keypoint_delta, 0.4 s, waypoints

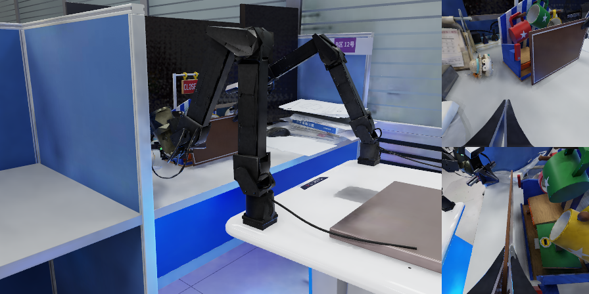R 48 229 1296, -60 45 -66, -61 28 74, 4. L -137 275 1032, -13 35 93, 99 0 13, 0. Camera 365, 0 25 97, 100 0 0

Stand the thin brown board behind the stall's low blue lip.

R493483504488491505491483498 L500500500500500500500500500
